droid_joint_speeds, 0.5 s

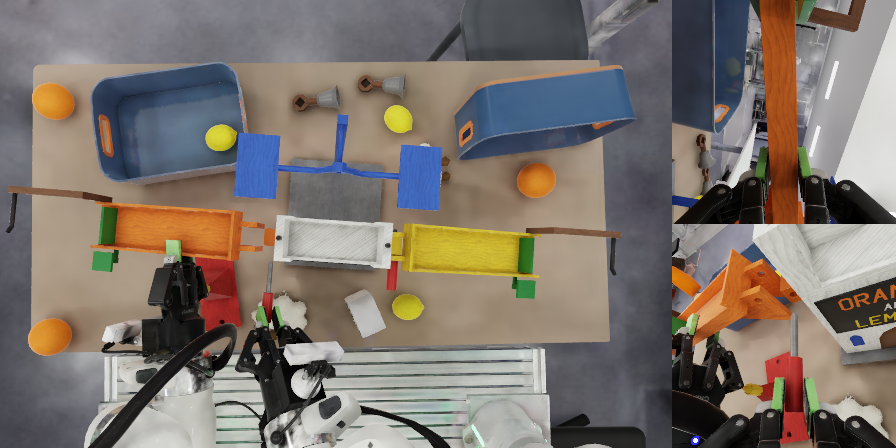R joints 51 -11 9 -135 -69 151 134, 337 90 212, 73 30 -61, -6 -86 -50, 16. L joints -65 -37 28 -169 131 113 124, 451 231 215, 100 5 -5, 4 22 97, 23. Camera 460 -8 931, 3 -2 -100, -1 -100 2

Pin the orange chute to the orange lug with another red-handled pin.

[-0.02, 0.02, -0.01, 0.01, -0.03, 0.03, -0.01, 1.00, -0.09, 0.20, -0.06, 0.06, -0.10, -0.08, -0.12, 0.99]
